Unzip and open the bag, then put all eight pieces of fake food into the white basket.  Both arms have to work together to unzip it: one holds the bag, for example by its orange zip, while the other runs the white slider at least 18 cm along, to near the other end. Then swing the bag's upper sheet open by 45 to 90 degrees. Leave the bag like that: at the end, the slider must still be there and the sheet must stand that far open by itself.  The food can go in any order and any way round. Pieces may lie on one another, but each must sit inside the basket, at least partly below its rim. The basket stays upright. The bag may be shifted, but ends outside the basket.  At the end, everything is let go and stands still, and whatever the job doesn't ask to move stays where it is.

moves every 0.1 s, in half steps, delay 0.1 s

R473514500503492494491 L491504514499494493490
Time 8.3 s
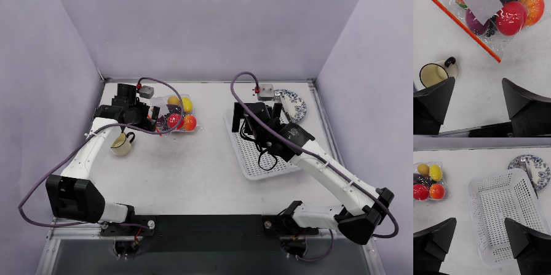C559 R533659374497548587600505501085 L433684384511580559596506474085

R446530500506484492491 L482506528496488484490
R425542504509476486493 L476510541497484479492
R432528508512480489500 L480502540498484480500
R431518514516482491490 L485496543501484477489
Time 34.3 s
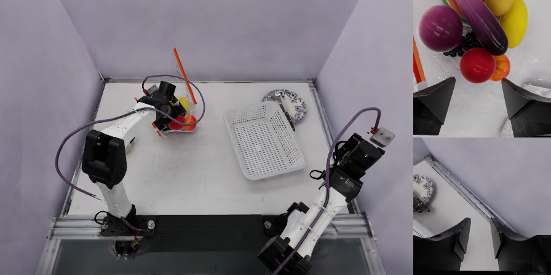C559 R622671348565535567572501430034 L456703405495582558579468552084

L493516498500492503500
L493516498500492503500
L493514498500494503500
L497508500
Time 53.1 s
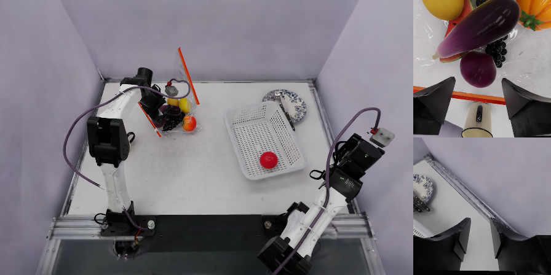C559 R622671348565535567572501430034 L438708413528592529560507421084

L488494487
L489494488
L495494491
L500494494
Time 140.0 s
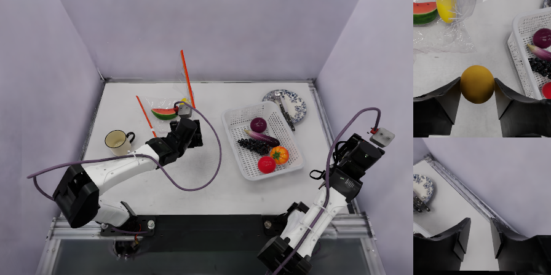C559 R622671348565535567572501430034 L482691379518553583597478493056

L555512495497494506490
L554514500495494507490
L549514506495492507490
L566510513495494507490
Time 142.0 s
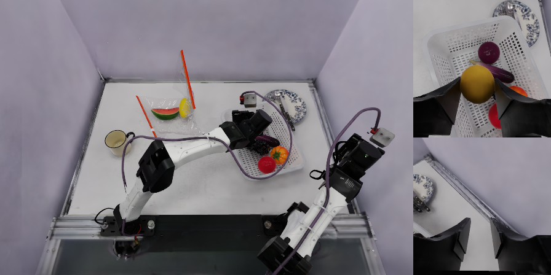C559 R622671348565535567572501430034 L538690390520549585597479489056

L535568511497496511490
L517584506495496513490
L503582506495496513490
L504574513497496508490
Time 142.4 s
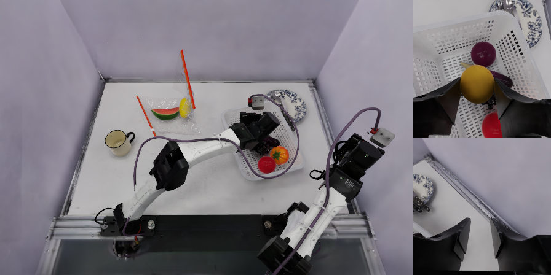C559 R622671348565535567572501430034 L544698392519550584598481489056

L506574516498496507490
L505566514
L504548510
L502536511
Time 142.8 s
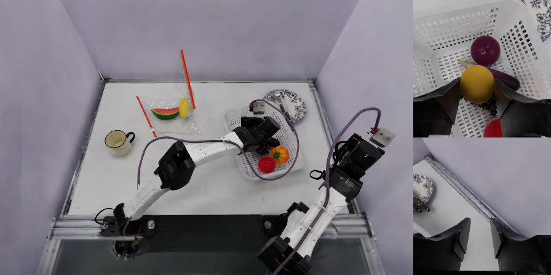C559 R622671348565535567572501430034 L546707393518552584598483490056

L500532511
L498536513
L495542513
L492542512
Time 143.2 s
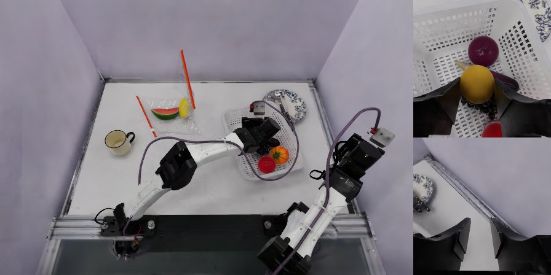C559 R622671348565535567572501430034 L547708394519550584598482489056

L491542511
L490542512
L488538511498498504516
L485538511497498506516
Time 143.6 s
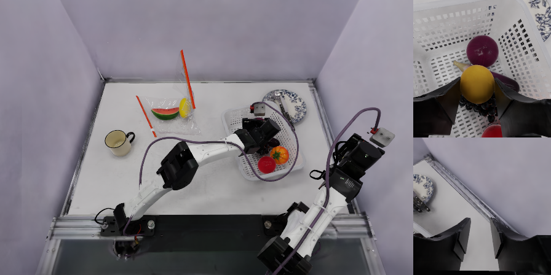C559 R622671348565535567572501430034 L548709395519550585598481489056

L484536509498498507515
L481540506495498510500
L481540503495498510500
L481542503495498510500
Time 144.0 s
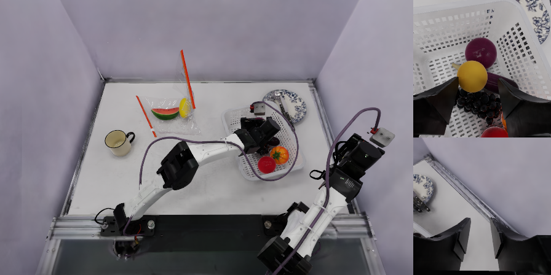C559 R622671348565535567572501430034 L549709396520549585597480489071

L481540503495498510500
L486534502497498508500
L493520501
L499506499
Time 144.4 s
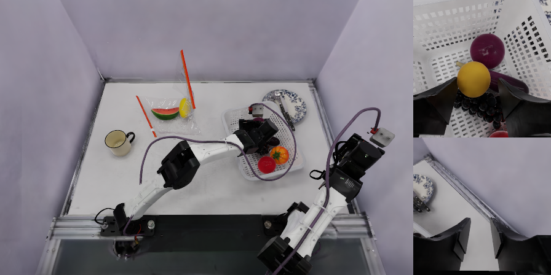C559 R622671348565535567572501430034 L546714396517551584598483491071

L500496497
L500494497
L500494497
L500494497
L500494497
L501492499
L501492499
L501492499
L501492499
L501494499
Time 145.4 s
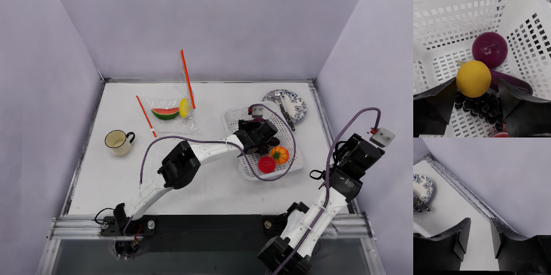C559 R622671348565535567572501430034 L546715396516551584598484491071

L499460487
L497428476
L473392462499502501500
L457352450500506497500
L464356460503504492500
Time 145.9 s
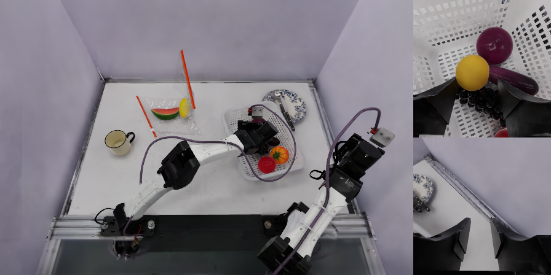C559 R622671348565535567572501430034 L543711393514554583599489491071

L448382467502508493500
L439430472500510497500
L418482467495514507500
L443486476494514503500
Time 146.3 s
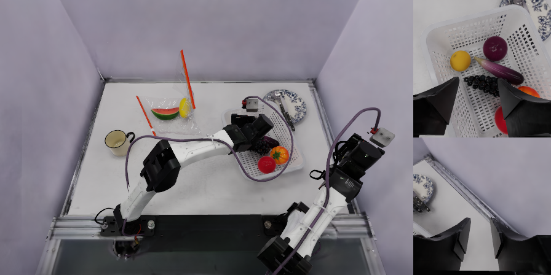C559 R622671348565535567572501430034 L534697388516552584599488488071

L447470486497514494500
L446458495500516489500
L428468487499518490500
L447466492500516489500
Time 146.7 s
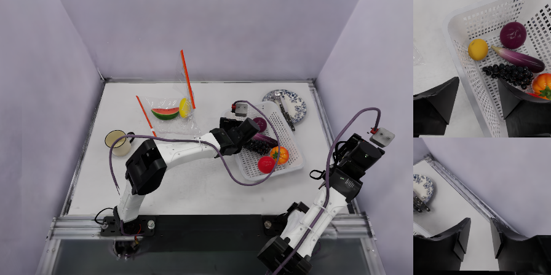C559 R622671348565535567572501430034 L520699383517557580598494483071

L454464494502518487500
L454470491502520487500
L436486483499522490500
L450480489499518490500
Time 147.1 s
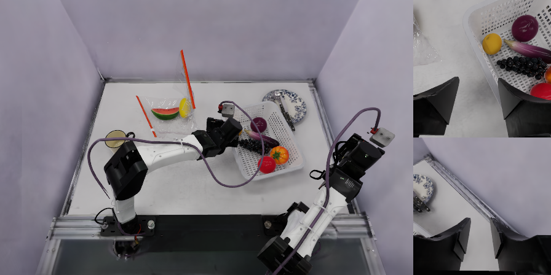C559 R622671348565535567572501430034 L508698381521558579597495478071

L454474494501520486500
L455476492501522486500
L438490486500526489500
L451486491500522489500
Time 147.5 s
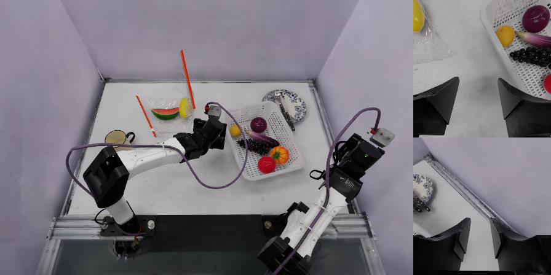C559 R622671348565535567572501430034 L498698379525559577596493473071

L455482495502526487500
L456482499502530487500
L441492497500532492500
L455490498500528492500
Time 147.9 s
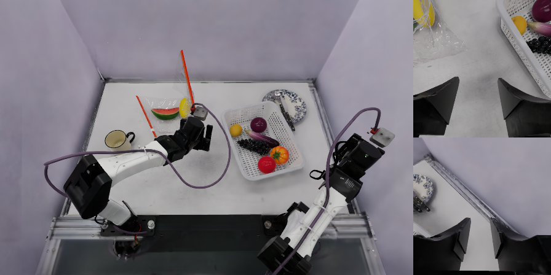C559 R622671348565535567572501430034 L486698379531560574594492467071

L462486505502534493500
L463492513502540496500
L444500519501546499500
L463496513503538497500
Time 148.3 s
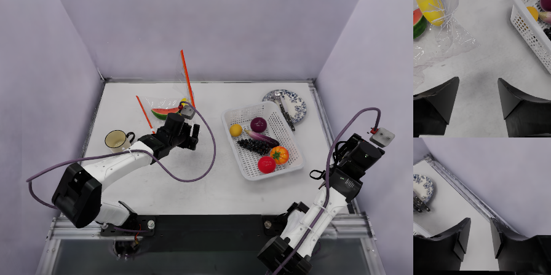C559 R622671348565535567572501430034 L472699382537562570591493458071

L472496517504546499500
L478496523504552502500
L475498529506552503500
L463502548504550507500
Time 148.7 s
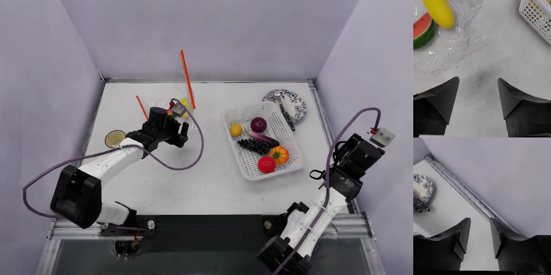C559 R622671348565535567572501430034 L465700385544562565585495447071

L471504551504556507500
L484502547503554506500
L478504550503554506500
L479508549503556506500
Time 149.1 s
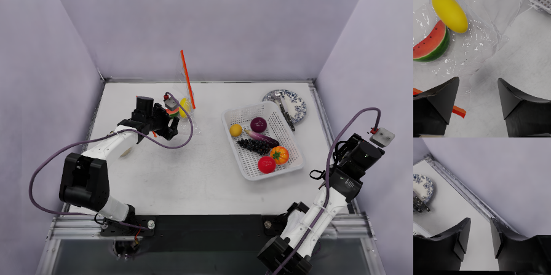C559 R622671348565535567572501430034 L456702394550565558575502434071

L482506546504552504500
L477510551504552504500
L477514549501554504500
L478510550501552501500
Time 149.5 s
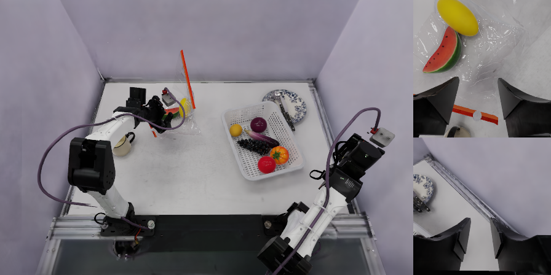C559 R622671348565535567572501430034 L449704406555568548559509420071

L477516551499550501500
L478522544497550500500
L481522542497548500500
L491518522496540496500
